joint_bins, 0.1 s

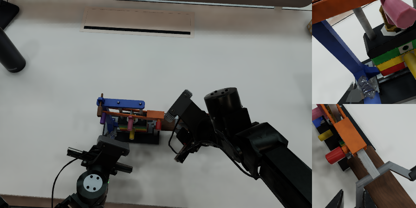R joints 27 101 76 -28 -16 -23, 383 -51 129, 35 51 -78, 82 -57 0, 22. L joints -37 109 25 67 -35 18, 378 142 58, 96 -2 -26, -14 -88 -45, 0. Camera 149 0 765, 42 2 -91, 5 -100 0

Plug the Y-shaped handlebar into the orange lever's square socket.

127 124 128 123 127 127 62 128 128 128 128 128 128 0
